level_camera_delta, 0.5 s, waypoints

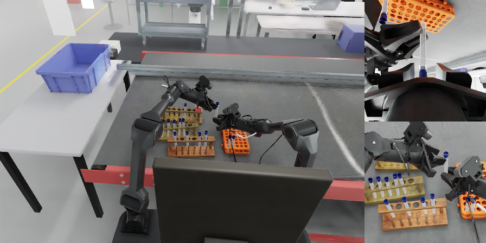R 177 764 977, -67 30 68, -72 0 -70, 11. L 146 680 979, 76 57 32, -39 0 92, 35. Camera 927, 0 63 78, 100 0 0

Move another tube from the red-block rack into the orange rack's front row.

R500500500500500500493 L519498502500502500501
